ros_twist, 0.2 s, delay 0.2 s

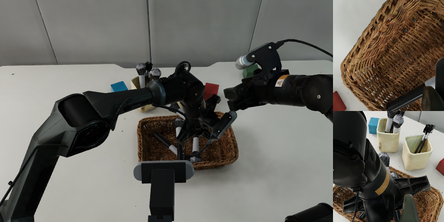R 263 -177 338, 66 44 -61, 56 -83 0, 49. L 298 -119 134, 16 -27 -95, -68 67 -30, 17. Camera -240 -1 834, 66 -2 -75, -3 -100 0

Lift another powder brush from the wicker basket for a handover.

right_twist: {linear: {x: 0.000, y: 0.000, z: 0.000}, angular: {x: 0.00, y: 0.00, z: 0.00}}
right_gripper: {position: 0.050}
left_twist: {linear: {x: 0.037, y: 0.031, z: 0.042}, angular: {x: 0.21, y: -0.47, z: -0.46}}
left_gripper: {position: 0.000}
